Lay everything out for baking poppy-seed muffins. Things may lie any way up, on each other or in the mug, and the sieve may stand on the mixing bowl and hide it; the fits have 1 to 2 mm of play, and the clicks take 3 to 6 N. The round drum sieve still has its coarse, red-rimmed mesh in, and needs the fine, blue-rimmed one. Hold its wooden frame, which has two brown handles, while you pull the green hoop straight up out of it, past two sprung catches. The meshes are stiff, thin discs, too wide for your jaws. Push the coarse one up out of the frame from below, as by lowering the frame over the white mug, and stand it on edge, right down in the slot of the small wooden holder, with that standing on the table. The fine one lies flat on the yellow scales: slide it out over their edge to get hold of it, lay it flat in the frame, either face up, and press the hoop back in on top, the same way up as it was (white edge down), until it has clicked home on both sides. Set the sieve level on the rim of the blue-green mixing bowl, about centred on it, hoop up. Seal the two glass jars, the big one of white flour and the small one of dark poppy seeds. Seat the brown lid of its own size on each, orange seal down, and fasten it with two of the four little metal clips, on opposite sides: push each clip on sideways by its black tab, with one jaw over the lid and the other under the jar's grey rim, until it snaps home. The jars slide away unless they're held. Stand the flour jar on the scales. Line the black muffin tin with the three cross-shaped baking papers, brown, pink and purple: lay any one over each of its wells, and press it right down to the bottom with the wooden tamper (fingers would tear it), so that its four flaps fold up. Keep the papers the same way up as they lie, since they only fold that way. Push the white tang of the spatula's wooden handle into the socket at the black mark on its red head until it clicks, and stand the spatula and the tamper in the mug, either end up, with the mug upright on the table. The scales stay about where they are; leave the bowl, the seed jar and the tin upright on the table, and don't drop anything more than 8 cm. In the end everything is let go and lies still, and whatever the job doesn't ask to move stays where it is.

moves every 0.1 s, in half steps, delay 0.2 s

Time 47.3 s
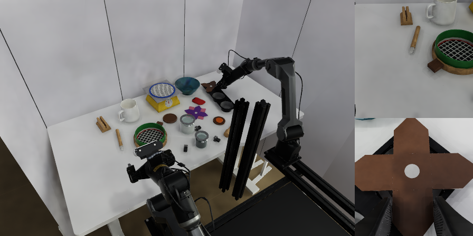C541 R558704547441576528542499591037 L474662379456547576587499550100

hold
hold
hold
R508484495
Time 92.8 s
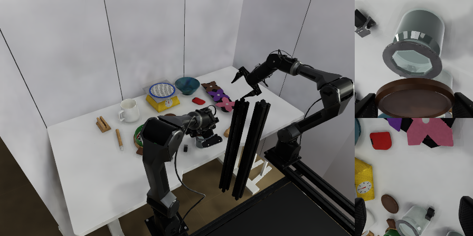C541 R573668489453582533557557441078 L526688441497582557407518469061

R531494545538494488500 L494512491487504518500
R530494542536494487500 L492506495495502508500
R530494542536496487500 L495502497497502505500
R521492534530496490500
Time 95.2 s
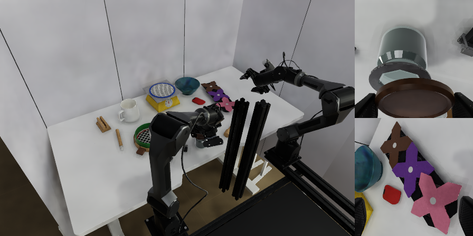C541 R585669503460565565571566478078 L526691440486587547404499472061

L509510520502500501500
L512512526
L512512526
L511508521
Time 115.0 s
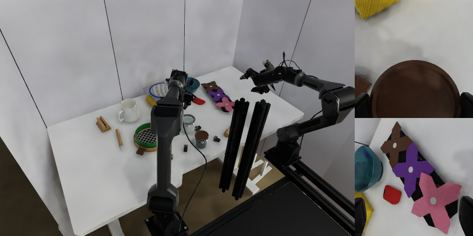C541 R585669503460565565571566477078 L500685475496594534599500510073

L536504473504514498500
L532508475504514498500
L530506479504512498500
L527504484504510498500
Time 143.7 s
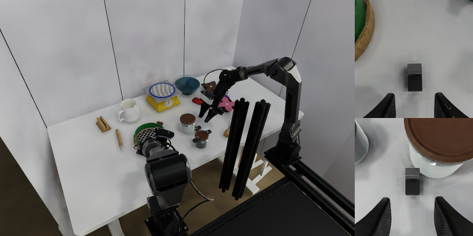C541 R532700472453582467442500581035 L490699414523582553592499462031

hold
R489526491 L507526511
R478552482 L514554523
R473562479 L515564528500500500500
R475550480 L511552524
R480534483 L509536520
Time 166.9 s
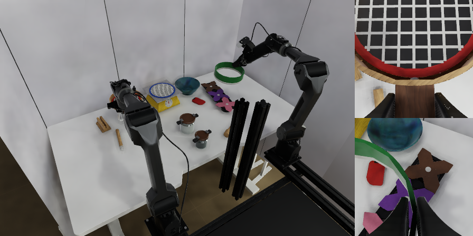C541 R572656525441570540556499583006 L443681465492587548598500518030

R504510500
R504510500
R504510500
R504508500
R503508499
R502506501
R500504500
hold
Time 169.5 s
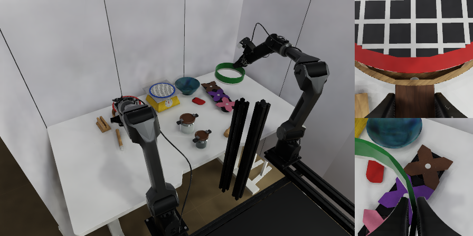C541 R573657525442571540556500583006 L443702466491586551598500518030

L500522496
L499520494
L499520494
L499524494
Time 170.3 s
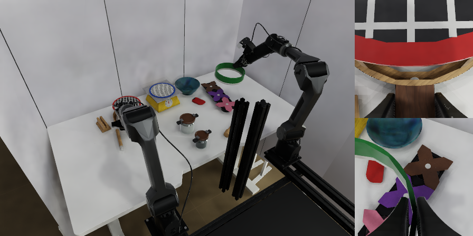C541 R573657525442571540556500583006 L443708466491586551598500517030

L500508493
L500506496
L499506494
L499506494
L500506496
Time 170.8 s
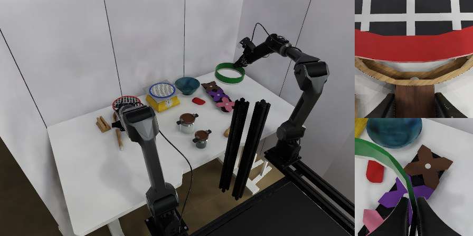C541 R573657525442571540556500583006 L443709466491586551598500518030

L502504497
hold
hold
hold
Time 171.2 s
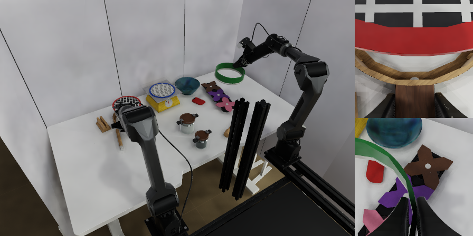C541 R573657525442571540556500583006 L442710465491586550598500518030

L503502499498500499514
L503502499498500499514
L501500498498500499511
hold
L503482492
L501466487
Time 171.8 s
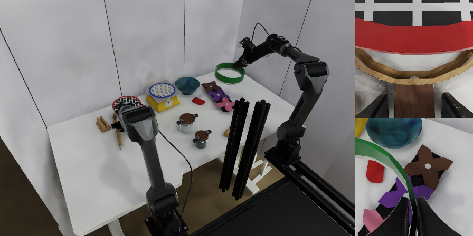C541 R573657525442571540556500583006 L443710465491586550598499518042

L502450482
L503442480
L511442467509488501500
L520442456517476499500
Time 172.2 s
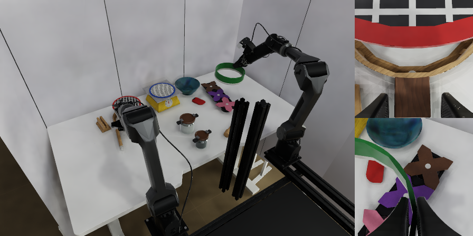C541 R573657525442571540556500583006 L443705463492587550598499518042

L519450462524466496506
L514454478531464496506
L511460490532464494505
L509462494535464493500
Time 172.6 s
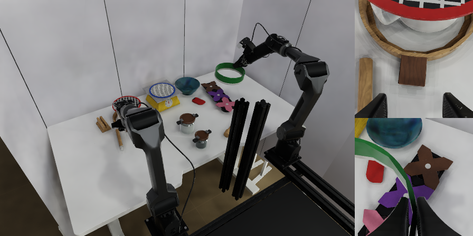C541 R573657525442571540556500583006 L445697456486583554595496531046

L507464497537466490500
L507464500538468488500
L507466504537470486500
L508466505538470481500
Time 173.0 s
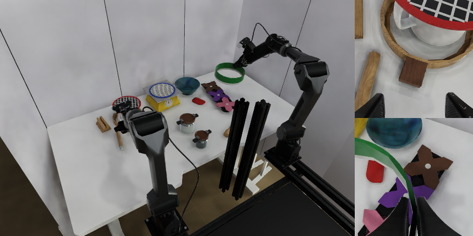C541 R573657525442571540556500583006 L447693454477574564586485548049

L506466506540472480505
L504466505540472480505
L503468507542476479500
L505468508540478478500
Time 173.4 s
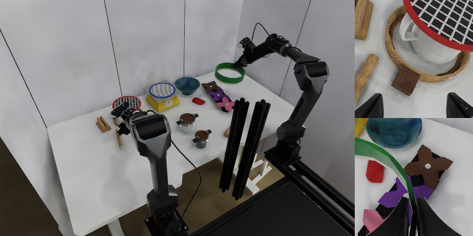C541 R573657525442571540556500583006 L448690454472563572574467558053

L506470509541480476500
L503470507539482475500
L502472508540484473500
L501472510540484473500
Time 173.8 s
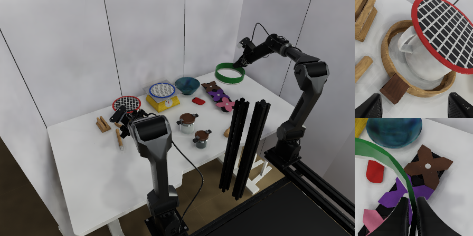C541 R573657525442571540556500583006 L448687454468552579559446560054

L501474510539486472505
L500478512537488471505
L500484512536490468500
L501488513535490467500
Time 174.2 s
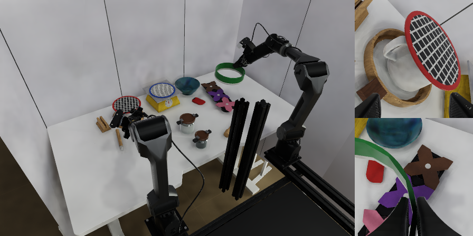C541 R573657525442571540556500583006 L448683456467540586544426551057

L500490514536492466500
L499490516536494466500
L498492518534496465500
L498492522534498465500
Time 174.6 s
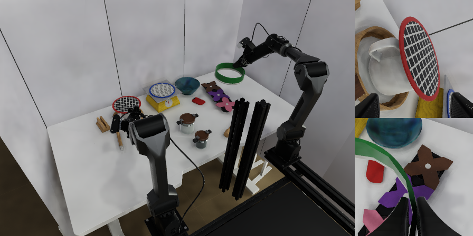C541 R573657525442571540556500583006 L448682458468530590524411538058

L497498524527500472500
L495500523520502479500
L495496523515502488500
L493494522513502491500
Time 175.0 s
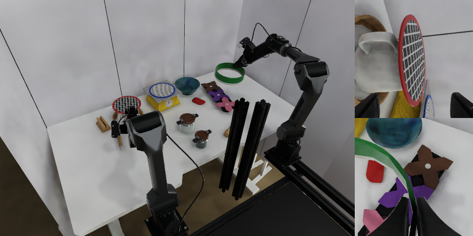C541 R573657525442571540556500583006 L447683461470521593504403524058

L496494521511502493500
L494496520511502493500
L494496520511502493500
L496492514509500496500
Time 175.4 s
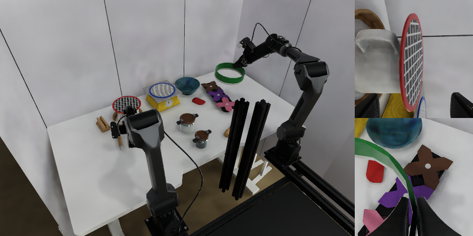C541 R573657525442571540556500583006 L446684464471519594499402520058

L499490509507500500500
L500490507
L499490506
L500490504
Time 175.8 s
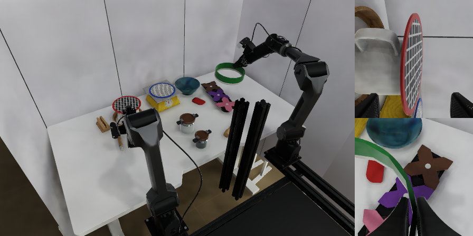C541 R573657525442571540556500583006 L445685465472518594496402517058

L500490504
L500492504
L501494503
hold
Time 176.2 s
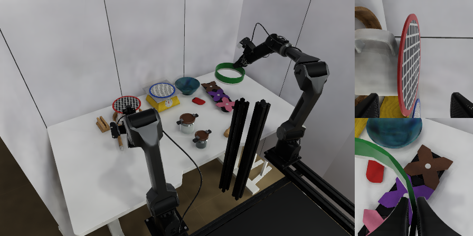C541 R573657525442571540556500583006 L445684466471517594496401516058

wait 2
L497504520
L493506541500502500500
L491508549
L490512546
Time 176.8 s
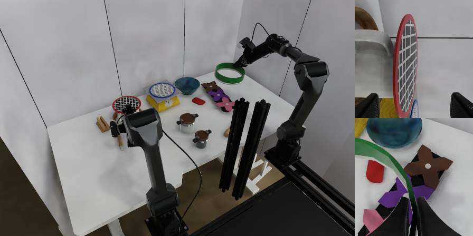C541 R573657525442571540556500583006 L445683468471515595497401515058

L495512527
L497512512
L501508503
L500508500
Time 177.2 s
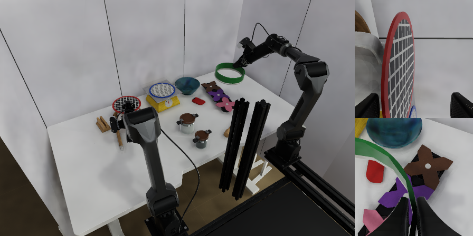C541 R573657525442571540556500583006 L443684474472514595497401514058

L501508498
L501506498
L501506498497500498495
L500504500498500499495
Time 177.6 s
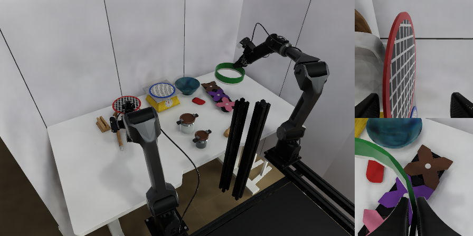C541 R573657525442571540556500583006 L443684474472515595497401515058

L502502501499500497493
L502498501501500498493
L502498501500500500493
L500498500500500500493
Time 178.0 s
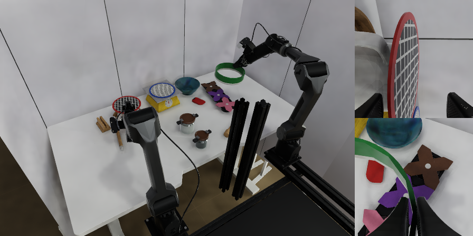C541 R573657525442571540556500583006 L443685474472516595497401516051

L500498500500500500493
L498498499500500500493
L500498500500500500493
L500498500502500501493
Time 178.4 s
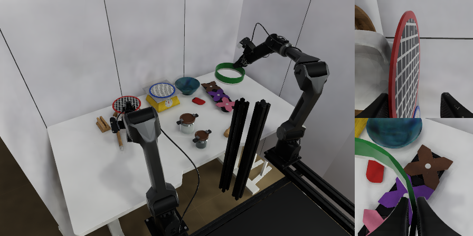C541 R573657525442571540556500583006 L443685474472516595496401516040

L500498500502500501493
L500498500502500501493
L500498500502500501493
L500498500502500501493
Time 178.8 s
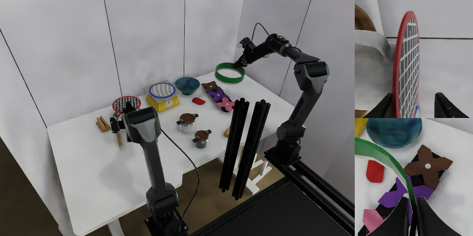C541 R573657525442571540556500583006 L443686474472517595496401516030

L500498500500500500493
L500498500500500500493
L498500499500500500493
L500500500500500500493
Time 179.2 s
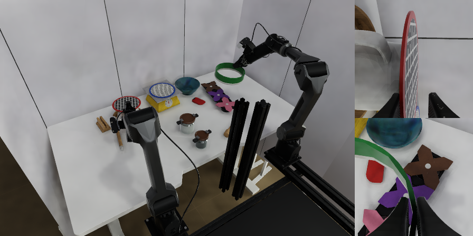C541 R573657525442571540556500583006 L443685474472516595496401516020

L500500500500500500493
L500500500500500500495
L500500500500500500495
L500500500500500500495
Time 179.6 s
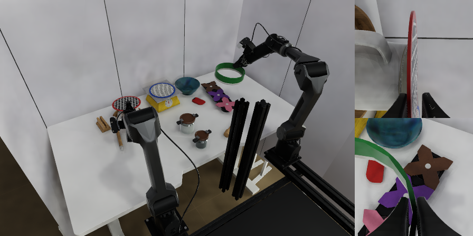C541 R573657525442571540556500583006 L443685474472516595496401516010

L500500500500500500495
hold
hold
hold
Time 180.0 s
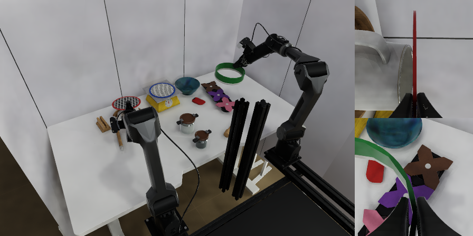C541 R573657525442571540556500583006 L443685475472516595496401515002

L500484500500500500506
L501468498
L501456498
L500446500
L492428497498500515500
L483416494494498529500
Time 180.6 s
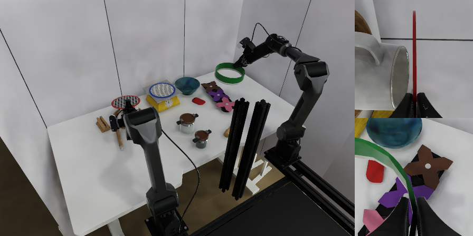C541 R573657525442571540556500583006 L443682474471517594496401516003

L475424491485496540500
L470438488478496543500
L469458485470496540500
L467466484468496539500
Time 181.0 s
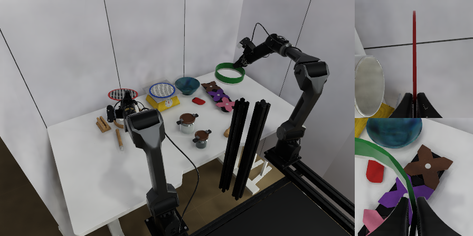C541 R573657525442571540556500583006 L441671474469517593510403521003

L467472484467498538500
L467474484465498537500
L467476484464500534500
L467478484463502533500
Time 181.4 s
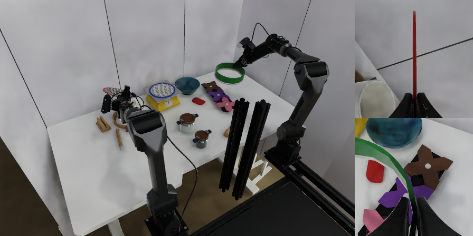C541 R573657525442571540556500583006 L437666472464527589530413539003

L467480484462504531500
L467484484461506532500
L467486484459508531500
L467488482458510530500
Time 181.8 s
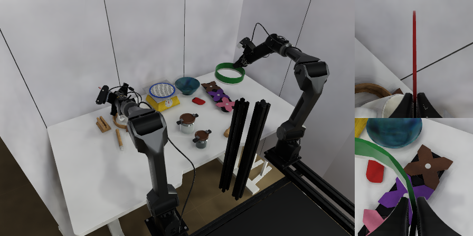C541 R573657525442571540556500583006 L431664470460540582547432556003

L467492482458512526500
L468500483457512523500
L467508484457514520500
L469512485456516517500
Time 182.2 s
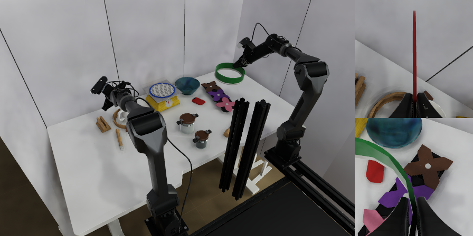C541 R573657525442571540556500583006 L427661468458550576559452565003

L467514484454518516500
L470516484455518515500
L471522482457520513500
L471526482456522510500
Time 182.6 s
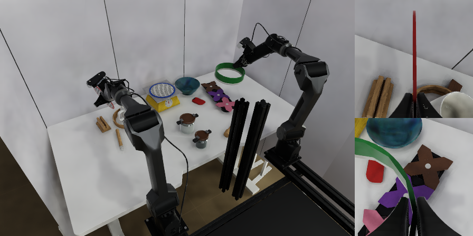C541 R573657525442571540556500583006 L422662467459563566570475567003

L476530485464518506500
L484532488474512500500
L489528491482506498500
L490522494487504499500
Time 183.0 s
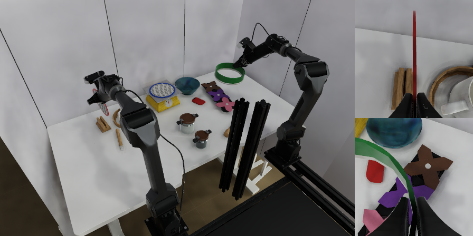C541 R573657525442571540556500583006 L418666464463575554579494561003

L490518494489504498500
L490518494489504498500
L490518494489504498500
L492514495491502499500
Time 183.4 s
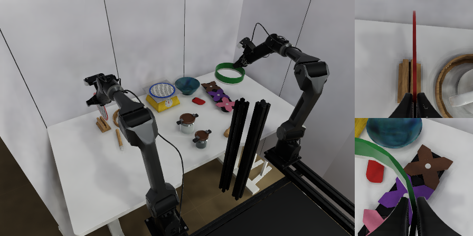C541 R573657525442571540556500583006 L417670464466579550581498559003

L493508496
L495502497
L495500497
L495500497
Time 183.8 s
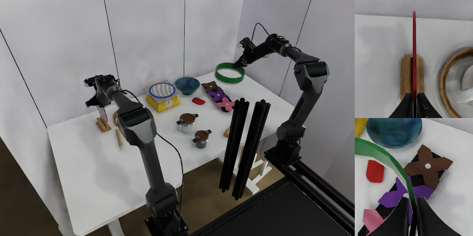C541 R573657525442571540556500583006 L417672464467581548582499558003

L495500497
L495500497
L497500498
hold
hold
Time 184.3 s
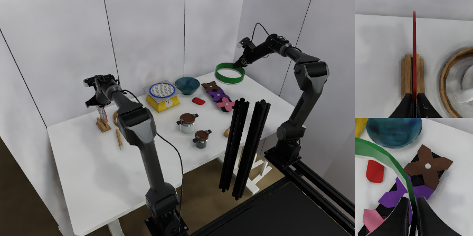C541 R573657525442571540556500583006 L417672464467581548582499558003

hold
L496504502
L491506506
L489508510
L486508510
L491506506
L497502505
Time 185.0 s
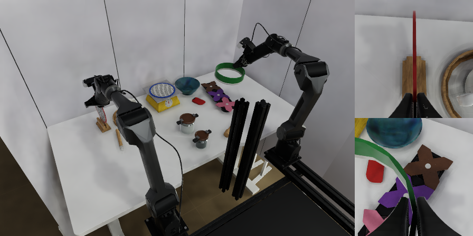C541 R573657525442571540556500583006 L415673465467581548581499558003

hold
hold
hold
hold
